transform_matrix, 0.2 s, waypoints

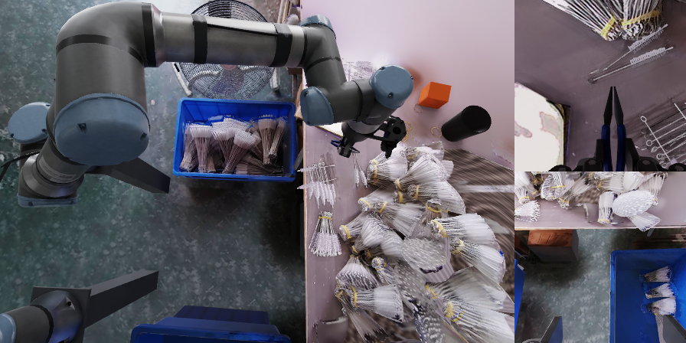R 371 -301 1079, 45 1 -89, 2 -100 0, 87. L 795 271 751, 2 -2 -100, -33 -94 1, 22. Camera 555 6 1493, -1 23 -97, 100 4 0
right matrix: 0.891 0.019 0.453 0.371 0.015 -1.000 0.012 -0.301 0.453 -0.004 -0.891 1.079; gripper: 0.087
left matrix: 0.942 -0.334 0.024 0.795 -0.334 -0.942 -0.023 0.271 0.030 0.014 -0.999 0.751; gripper: 0.022

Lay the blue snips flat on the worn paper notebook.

right gripper: 0.088
left matrix: 0.998 0.055 0.021 0.782 0.055 -0.998 -0.005 0.381 0.020 0.006 -1.000 0.741; gripper: 0.000
